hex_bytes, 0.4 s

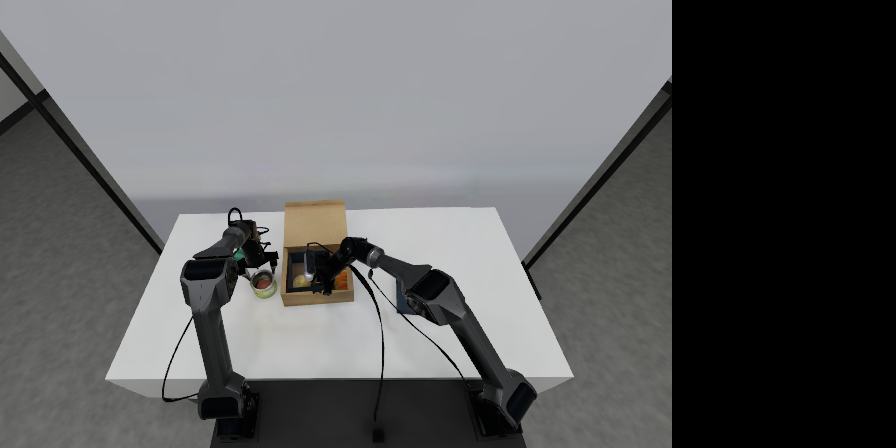R -91 864 481, -56 83 -2, 5 1 -100, 7. L -278 879 529, 1 100 -4, -95 0 -30, 75. Camera 966, -2 76 64, 100 3 0

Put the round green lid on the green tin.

9668426529078659FDED96079068708116A387F18E
